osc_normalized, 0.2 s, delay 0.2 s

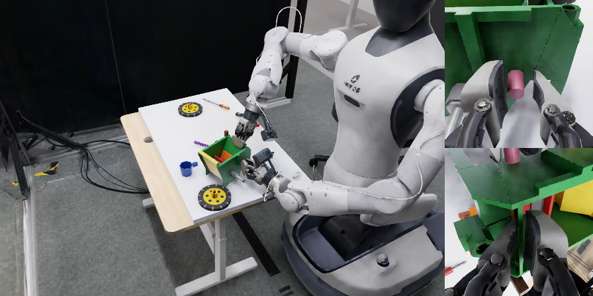R 382 -245 121, 47 16 -87, 82 30 49, 4. L 380 -191 75, 33 -94 2, -94 -33 1, 23. Camera 880 695 971, -32 -71 -63, -91 41 0

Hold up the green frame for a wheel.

[0.003, -0.001, 0.000, 0.000, 0.000, 0.000, 1.00, 0.000, 0.000, 0.000, 0.000, 0.000, 0.000, 0.63]
